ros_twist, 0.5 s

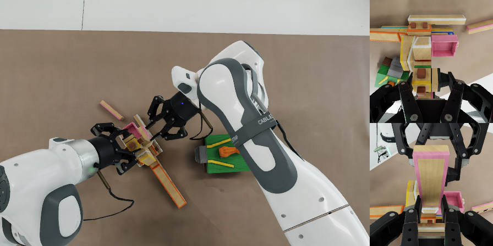R 524 83 192, -50 71 -50, 82 57 0, 31. L 501 139 188, 29 -41 -87, 82 57 0, 64. Camera 452 1 864, 15 -2 -99, 0 -100 2

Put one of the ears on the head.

right_twist: {linear: {x: -0.004, y: 0.007, z: 0.001}, angular: {x: 0.00, y: 0.00, z: 0.00}}
right_gripper: {position: 0.000}
left_twist: {linear: {x: 0.000, y: 0.000, z: 0.000}, angular: {x: 0.00, y: 0.00, z: 0.00}}
left_gripper: {position: 0.024}
